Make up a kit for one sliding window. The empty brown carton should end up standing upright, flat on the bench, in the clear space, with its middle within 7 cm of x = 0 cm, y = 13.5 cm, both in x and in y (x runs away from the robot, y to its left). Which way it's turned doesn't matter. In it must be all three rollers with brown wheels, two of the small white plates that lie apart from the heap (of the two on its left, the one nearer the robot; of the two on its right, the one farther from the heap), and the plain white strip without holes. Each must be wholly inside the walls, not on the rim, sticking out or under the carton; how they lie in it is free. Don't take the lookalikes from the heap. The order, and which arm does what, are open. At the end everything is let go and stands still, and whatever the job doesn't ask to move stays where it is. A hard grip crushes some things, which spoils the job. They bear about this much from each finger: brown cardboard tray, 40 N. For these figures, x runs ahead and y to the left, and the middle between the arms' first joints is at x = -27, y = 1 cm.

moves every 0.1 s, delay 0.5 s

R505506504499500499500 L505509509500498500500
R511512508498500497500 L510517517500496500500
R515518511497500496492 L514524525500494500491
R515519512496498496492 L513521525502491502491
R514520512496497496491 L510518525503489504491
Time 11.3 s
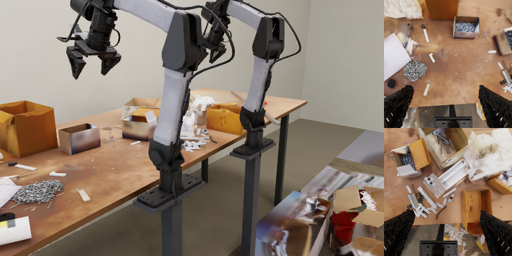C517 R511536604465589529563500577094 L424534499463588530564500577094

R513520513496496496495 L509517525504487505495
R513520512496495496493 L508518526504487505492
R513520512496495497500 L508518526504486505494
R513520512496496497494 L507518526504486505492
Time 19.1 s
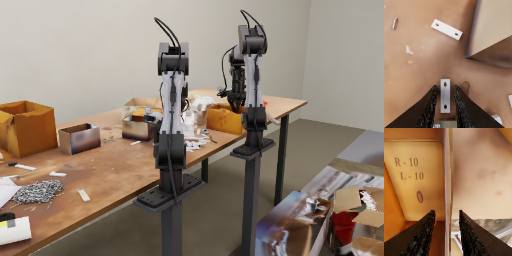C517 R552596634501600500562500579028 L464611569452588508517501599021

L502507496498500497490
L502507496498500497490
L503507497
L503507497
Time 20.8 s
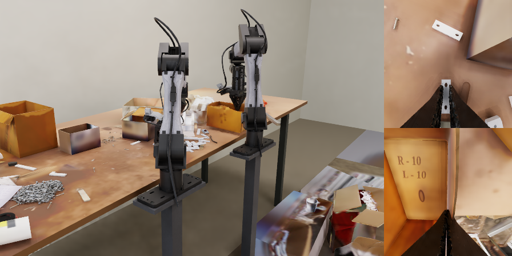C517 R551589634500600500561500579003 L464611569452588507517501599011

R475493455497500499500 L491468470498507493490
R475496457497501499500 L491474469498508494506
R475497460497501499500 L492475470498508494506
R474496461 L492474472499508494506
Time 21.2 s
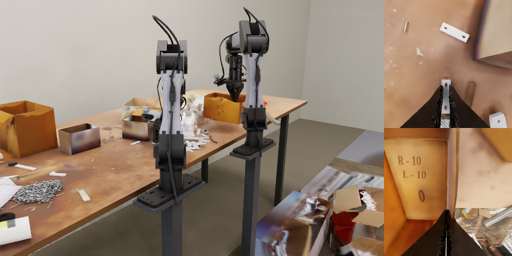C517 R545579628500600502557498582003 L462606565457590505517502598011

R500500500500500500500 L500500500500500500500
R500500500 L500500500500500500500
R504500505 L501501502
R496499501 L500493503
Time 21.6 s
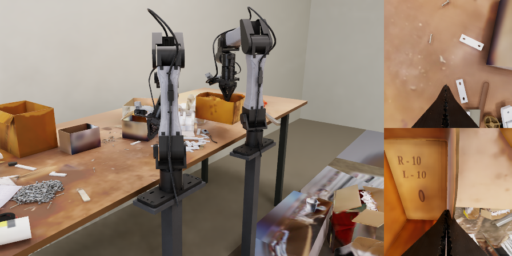C517 R536578615500600501554499584003 L458602555461592504521505598001

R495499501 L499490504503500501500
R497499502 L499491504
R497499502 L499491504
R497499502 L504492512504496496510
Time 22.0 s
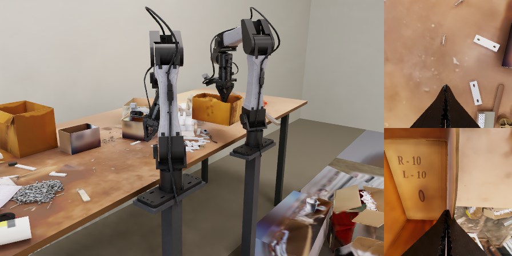C517 R535578612501600501555499583003 L457603552463593501521507598002

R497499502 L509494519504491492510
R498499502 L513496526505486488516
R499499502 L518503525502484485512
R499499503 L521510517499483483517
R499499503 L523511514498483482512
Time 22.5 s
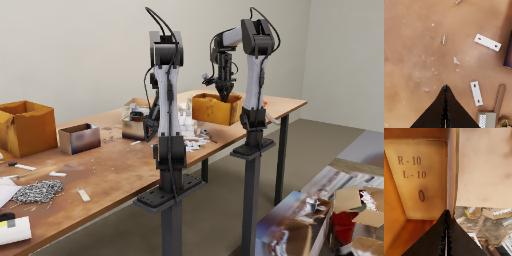C517 R534578612501600501554499584003 L457603552463593501520507598006

R499499502 L519507507497487486506
R499499502 L514508500497492490500
R499500502 L510510494496496493500
R499500502 L508513494496498494500
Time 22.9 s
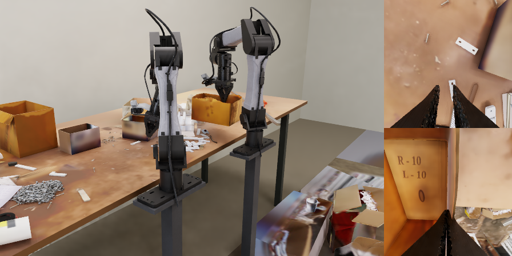C517 R534578612501600501554499584003 L459601563471595505507497600027

L507515494496499495500
L507519494495499496500
L506521494496500496500
L506521495496500496500
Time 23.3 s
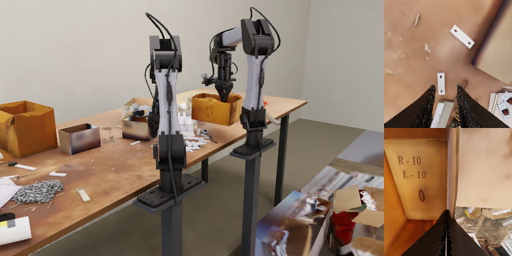C517 R534578612501600501554499584003 L462602566478597504496495600033

L505520496497500496500
L506518499498500496500
L505519498498500497500
L506517498498500497500
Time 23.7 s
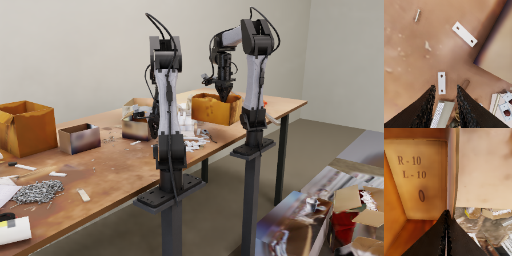C517 R533578612501600501554499584003 L462604566479598503496496600033

L505515497498500497500
L505512498498500497500
L505510498497500497500
L505510497497500497500
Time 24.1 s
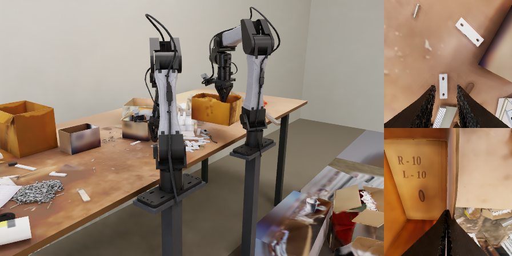C517 R533578612500600501554499584003 L462607565479598502496497600033

L504509497497500497500
L504507498498500497500
L503503499
L502501499
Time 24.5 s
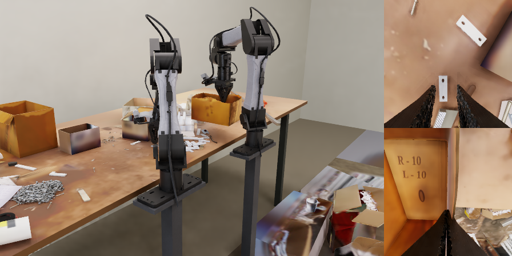C517 R533578612500600501554499584003 L462608565479598502496497600033

L501500499500500499473
L501500499500500500473
L500500499500500500488
hold
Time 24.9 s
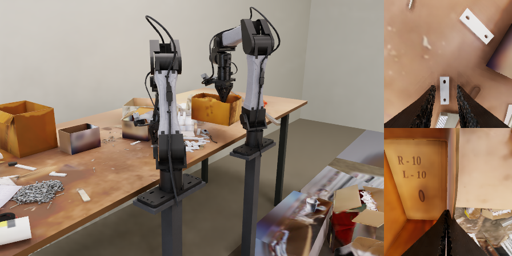C517 R533578612500600501554499584003 L463610565481598501496499600033

hold
hold
hold
hold
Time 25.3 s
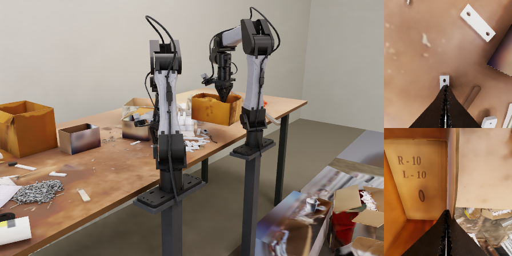C517 R533578612500600501554499584003 L464610565482598501496499600002

hold
hold
hold
hold
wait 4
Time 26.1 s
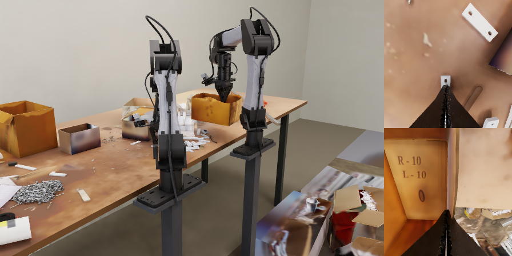C517 R533578612500600501554499584003 L464611564482598500496499600002

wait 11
L500497501500500500526
L500496501500500500526
L500496500498500500514
L500497499496499499500
L500500499496499499500
L499504499497499499500
L500510497496500499500
L501511496496500499500
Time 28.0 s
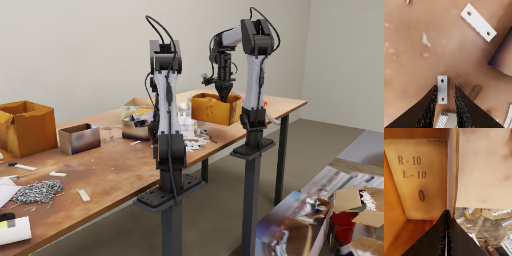C517 R533578612500600501554499584003 L464611565482598501496498600027

L502511496496500499500
L501510497496500499500
L501509497496500499500
L501509497496500499500
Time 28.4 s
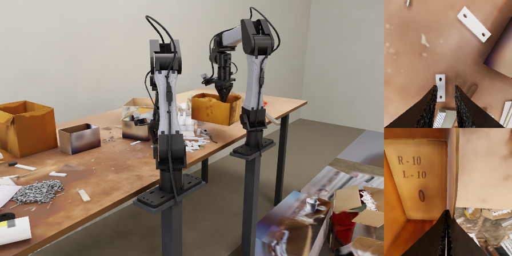C517 R533578612500600501554499584003 L463610565482598501495498600027

L501508497496500499500
L501506498
L501503499
L501503498
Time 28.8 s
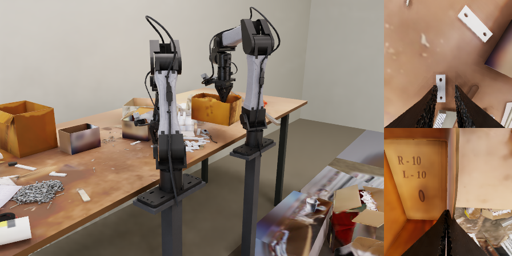C517 R533578612500600501554499584003 L464610565482598501495499600027

L501503498
L501503498
L501503499
L501503499
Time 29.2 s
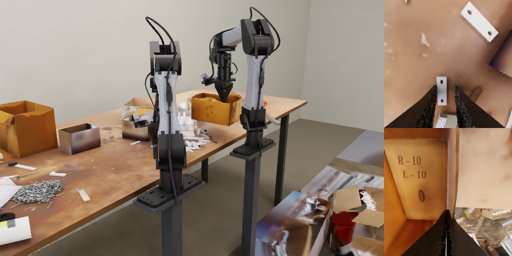C517 R533578613500600501554499584003 L464611565483598498495501600027

L501503498
L501503499
L501503499
L501503499500500500487
L500503499500500500487
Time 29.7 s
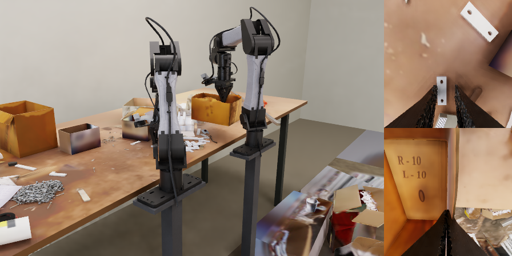C517 R533578613500600501554499584003 L464611565483598498495501600027

L500503498500500500487
L500503496499500500493
L501503496
L501503496
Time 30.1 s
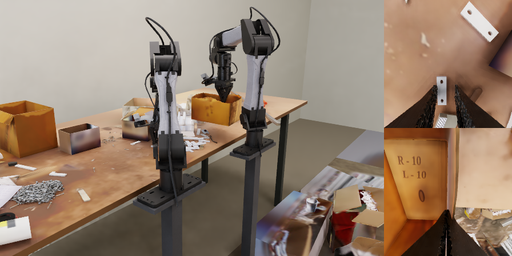C517 R533578613500600501554499584003 L464611565483598498495501600022

L501503496
L500503496
L500503496
L500503496
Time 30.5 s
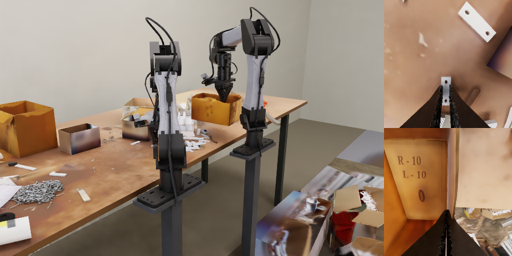C517 R533578613500600501554499584003 L464611566483598499495500600012

L500503496
L500503496
L501503496
L501503496
L500503496
L500503496
L500494496
L501486496
L500477496
L500468496
L499469500
L499471505503500501500
L499476506504500501500
L498477506505500501500
L498477508506500501500
L498478509506500501500
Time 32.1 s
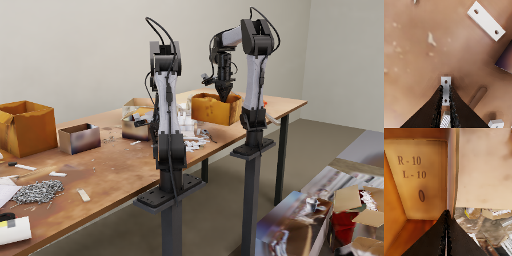C517 R533578613500600501554499584003 L464610563484598494495505600012

L498478509506500501500
L498480508505500501500
L499484505504500501500
L499490502
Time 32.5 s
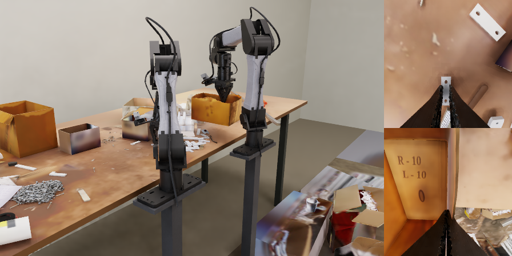C517 R533578613500600501554499584003 L464609562484598492495507600012

L500497500
hold
L500503499
L499503499
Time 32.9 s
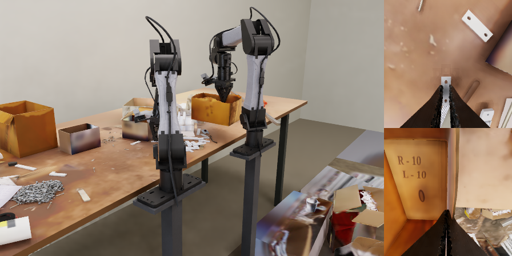C517 R533578613500600501554499584003 L464605564483599496495503600012

L499502500
L500502500
L500502500
L499502499
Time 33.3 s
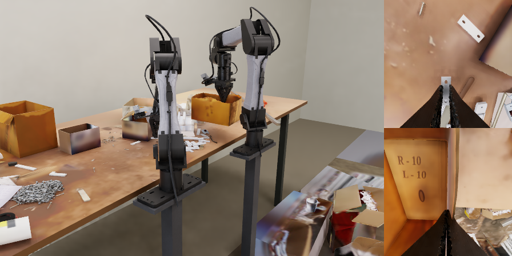C517 R533578613500600501554499584003 L464603565483599498495502600012

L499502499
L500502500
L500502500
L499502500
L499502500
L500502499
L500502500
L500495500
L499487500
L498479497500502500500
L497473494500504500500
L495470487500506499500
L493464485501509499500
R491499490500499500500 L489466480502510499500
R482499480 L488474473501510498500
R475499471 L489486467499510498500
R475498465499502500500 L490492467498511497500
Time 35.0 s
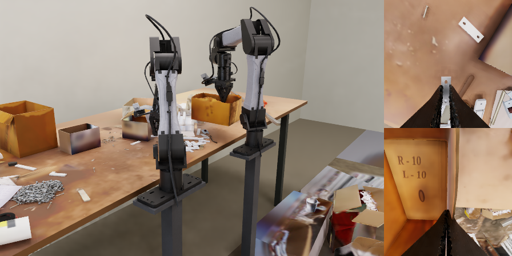C517 R533578613500600501554499584003 L464600563483598496496504600012

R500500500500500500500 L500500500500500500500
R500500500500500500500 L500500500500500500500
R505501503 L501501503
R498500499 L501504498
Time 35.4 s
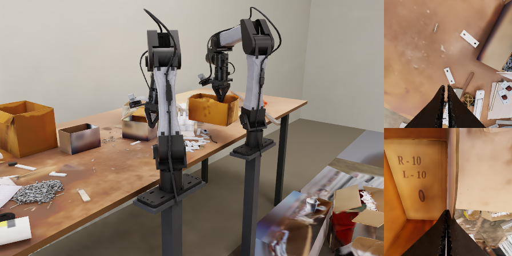C517 R527578609500600501550499587003 L459590557483598499502501600007

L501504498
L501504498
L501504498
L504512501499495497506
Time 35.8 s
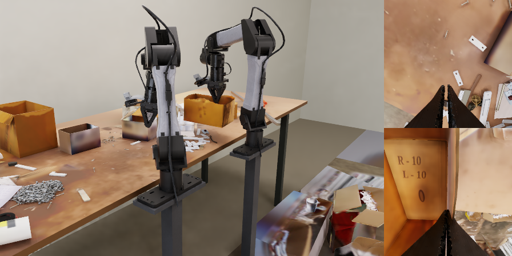C517 R525578606500600501550499586003 L458589554483599499503502600007

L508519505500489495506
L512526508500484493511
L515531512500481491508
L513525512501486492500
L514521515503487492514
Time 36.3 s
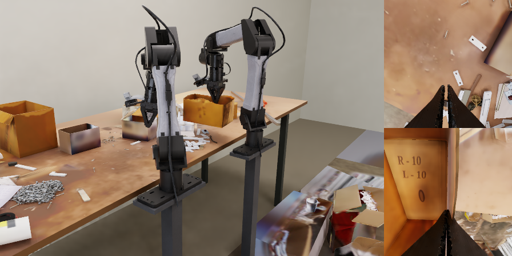C517 R524578606499600501550499587003 L458589554483599499502502600009

L513516516505487493514
L513517517505487493507
L511515515504491494500
L510514514503492494500
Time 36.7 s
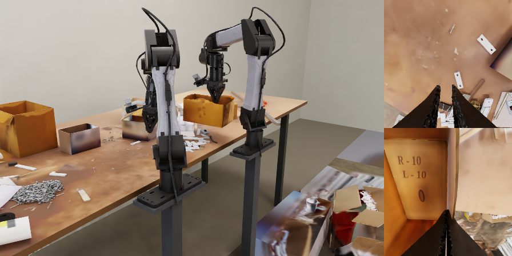C517 R524578606499600501550499587003 L460596554488599493487505599019

L510513513503493495500
L510513513503493495500
L510513514504493495500
L510513514503493495500
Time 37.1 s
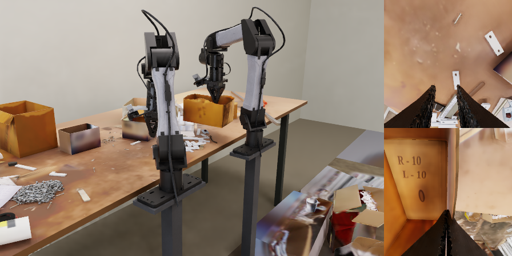C517 R524578606499600501550499587003 L462599556493600494476504597033

L509513513503493495500
L508512511502495495500
L507508510503497496500
L506506510503499497500
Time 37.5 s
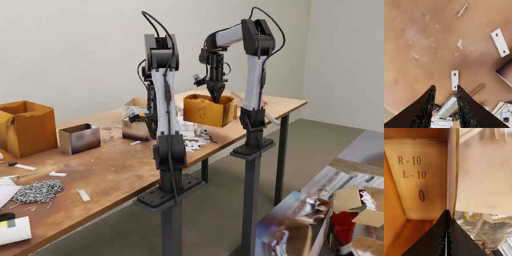C517 R524578606499600501549499587003 L463602557496600495469504595033

L506505509503500497500
L506505508502500497500
L506505508502500497500
L505505507
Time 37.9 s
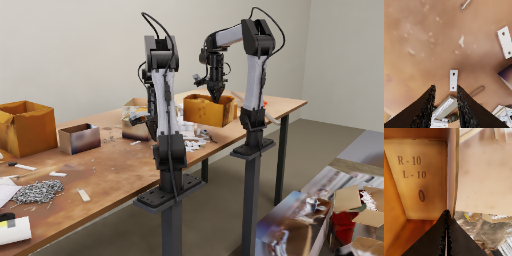C517 R524578606499600501549499587003 L464604558498600495464504593033

L503504505
L501501504
L500499503
L500499502
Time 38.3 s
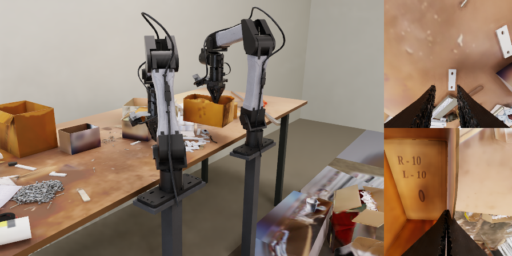C517 R524578606499600501549499587003 L464604559499600496463503593033

L499499501
hold
hold
hold
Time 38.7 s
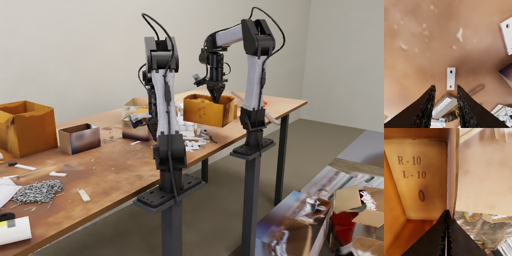C517 R524578606499600501549499587003 L466605560501600497464503593033

L499506500
L499511501501500501500
L499513502
L499514500
L501516496
L501517493
L501517492
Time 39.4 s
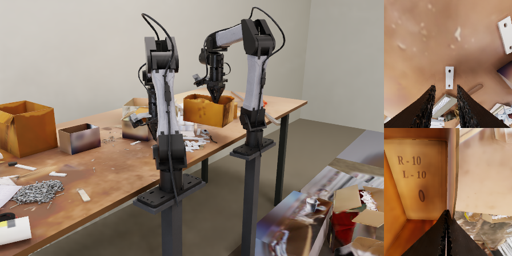C517 R524578606499600501549499587003 L465606561500600498464502593033

L501516492
L501515493
L501512493
L501510492
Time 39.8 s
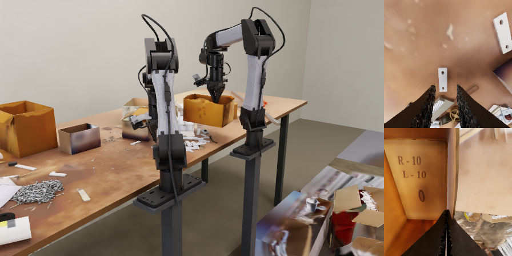C517 R524578606499600501549499587003 L465608563500600500464500593033

L501508492
L501507491
L501507491
L501507491497501500500
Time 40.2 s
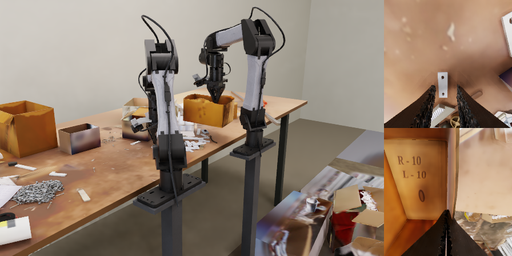C517 R524578606499600501549499587003 L465611563500600501464500593033

L501505492
L501504493
L501505493498501500482
L501505493498501500482
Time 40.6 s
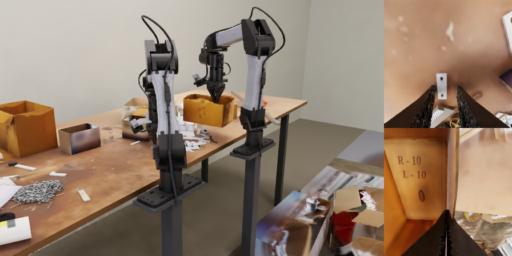C517 R524578606499600501549499587003 L465611563500600500464500593033

L500505494498500500490
L500504494
L500504494
L500504494
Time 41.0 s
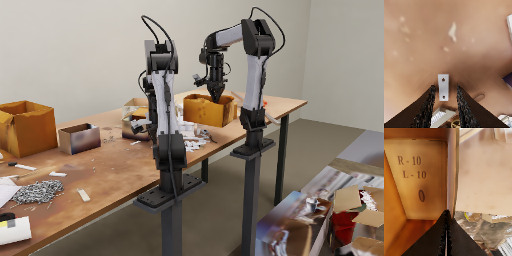C517 R524578606499600501549499587003 L465612563500600500464500593025

L500504494498500500493
L500504494498501500493
L500504495
L500504495
L500504495
L500504495
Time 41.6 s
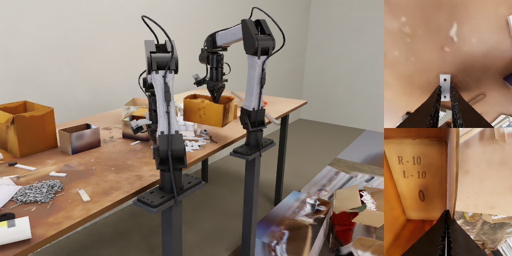C517 R524578606499600501549499587003 L465612562500600500464500593012

L500504495
L500504495
L500504495
L500504495
L500504495
L500504495
L500504495
L500497495
L500489495
L499480492498504501500
L497472489498506501500
L495464484498510501500
L492456481499513502500
L488454479502514503500
L484457475502514503500
R491499490 L481465468501514503500
R483499481 L479471467500513503500
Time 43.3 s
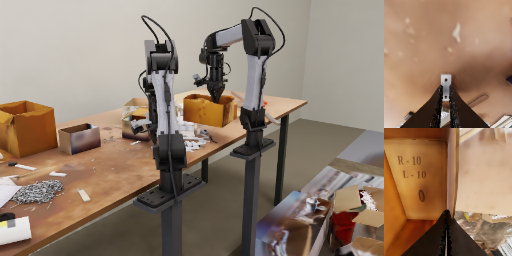C517 R524578606499600501549499587003 L466611560501600497466504594012

R475499472 L480473467500514503500
R475498467499503500500 L481472469501514504500
R476498466499505499500 L481472469501514504500
R478498466498506499500 L481472469501514504500
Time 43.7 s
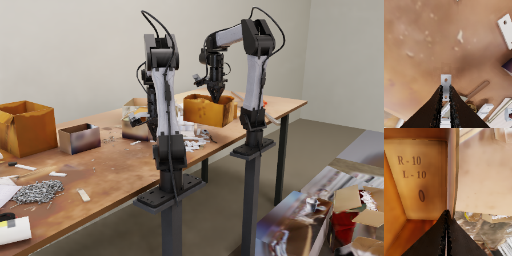C517 R524578606499600501549499587003 L464603555500600499478501597012

R478498465498507499500 L480473469501514504500
R479498465498508499500 L480474468501514505500
R479498465498508498500 L481474467501514505500
R478498466498507498500 L482474468501515505500
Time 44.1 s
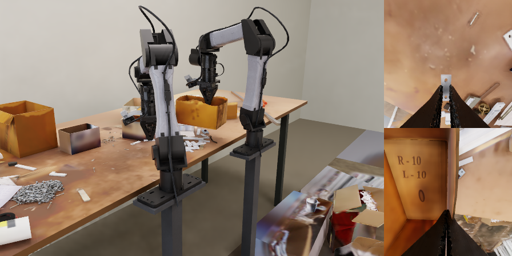C517 R514578597499600501544499590003 L460599546500600498488502599012

R477497468498507498500 L482474468500515504500
R476497469499507498500 L482475468500515504500
R476498469499507498500 L482476466500514504500
R476498468499507498500 L483477465500514504500
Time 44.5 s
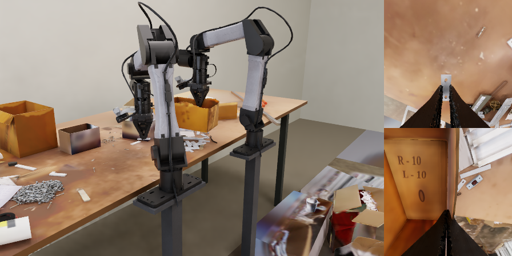C517 R505578586499600501543500590003 L455595538499600499498501600012

R475498469499507498500 L484476466500515504500
R474498470499507498500 L484476467500515504500
R475500470499507498500 L485477467500515504500
R476501469499507498500 L485478466499515504500
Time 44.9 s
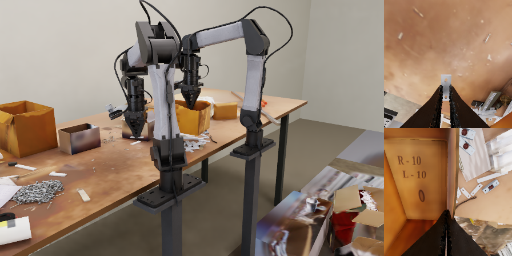C517 R496577576498600501543500590003 L450591530498600500509500600012

R476504469499507498500 L486478466499515504500
R475506470499506498500 L486478466499515504500
R474510471499506498500 L487478465500515504500
R473512471500506499500 L487478465500516504500
